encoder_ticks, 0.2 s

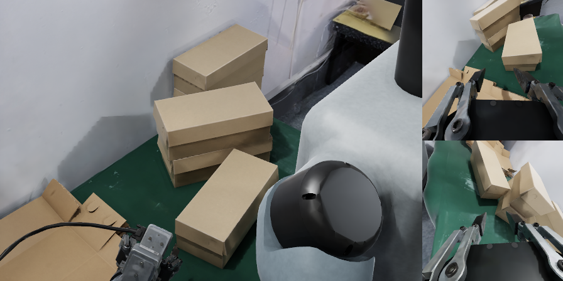R joints -127 45 74 125 2 29 -47, 267 -256 113, 50 67 -55, 78 -7 62, 46. L joints 116 -47 -63 -128 -17 -2 50, 304 193 129, 51 -72 -47, -86 -41 -31, 63. Camera -171 561 888, 51 -55 -66, -73 -68 0
597,2561,2887,3471,2068,2382,1516,46,3362,1517,1332,589,1856,2025,2620,63

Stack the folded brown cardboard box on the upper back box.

635,2537,2826,3473,2007,2406,1539,40,3354,1546,1368,592,1883,2006,2628,58
